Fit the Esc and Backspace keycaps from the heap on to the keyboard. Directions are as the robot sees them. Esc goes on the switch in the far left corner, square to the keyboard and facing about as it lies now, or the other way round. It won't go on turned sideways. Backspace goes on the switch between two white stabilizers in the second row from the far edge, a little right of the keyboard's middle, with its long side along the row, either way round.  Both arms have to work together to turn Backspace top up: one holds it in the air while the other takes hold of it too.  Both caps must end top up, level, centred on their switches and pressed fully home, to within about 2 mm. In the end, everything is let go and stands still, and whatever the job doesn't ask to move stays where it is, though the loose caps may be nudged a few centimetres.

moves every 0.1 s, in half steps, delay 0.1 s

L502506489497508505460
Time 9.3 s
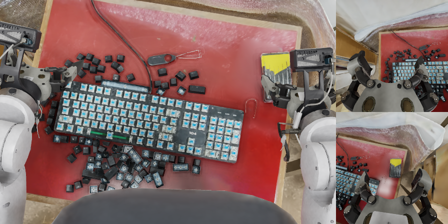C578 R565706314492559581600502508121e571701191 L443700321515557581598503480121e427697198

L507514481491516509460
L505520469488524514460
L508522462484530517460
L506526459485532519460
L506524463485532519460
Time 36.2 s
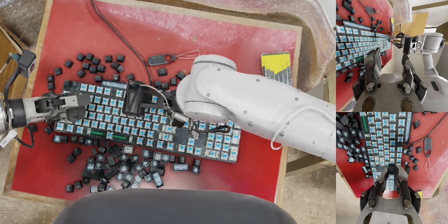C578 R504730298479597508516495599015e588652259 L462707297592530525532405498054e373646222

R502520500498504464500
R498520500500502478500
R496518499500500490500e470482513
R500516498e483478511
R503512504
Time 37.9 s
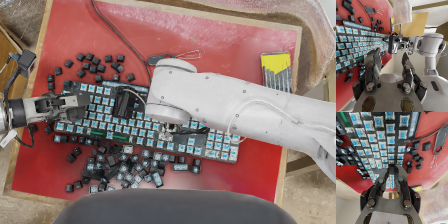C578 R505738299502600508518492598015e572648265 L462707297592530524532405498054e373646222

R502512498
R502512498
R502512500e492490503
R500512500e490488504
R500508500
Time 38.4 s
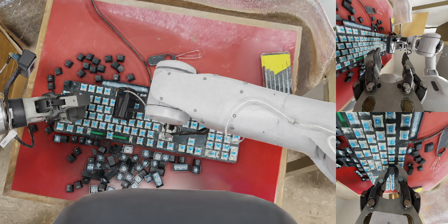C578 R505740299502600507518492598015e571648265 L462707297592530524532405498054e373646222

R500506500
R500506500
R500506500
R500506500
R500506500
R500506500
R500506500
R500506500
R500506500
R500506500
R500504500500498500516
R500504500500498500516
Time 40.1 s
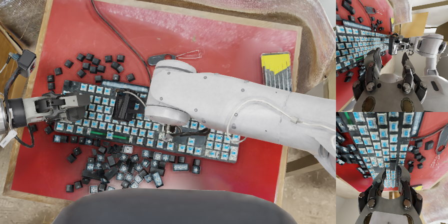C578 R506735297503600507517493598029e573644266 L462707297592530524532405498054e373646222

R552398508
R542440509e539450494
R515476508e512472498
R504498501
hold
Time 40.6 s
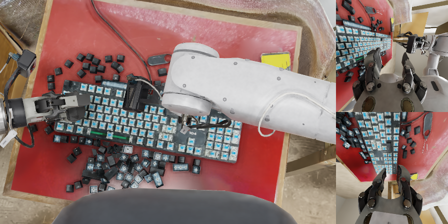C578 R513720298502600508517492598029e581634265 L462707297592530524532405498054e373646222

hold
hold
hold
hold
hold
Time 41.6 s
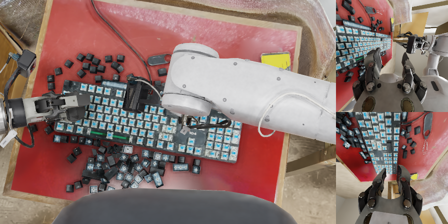C578 R513720298502600508517492598029e581633265 L462707297592530524532405498054e373646222

hold
hold
hold
hold
hold
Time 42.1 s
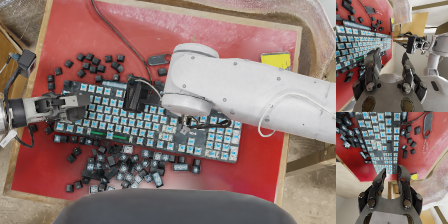C578 R513720298502600508517492598029e581633265 L462707297592530524532405498054e373646222

done
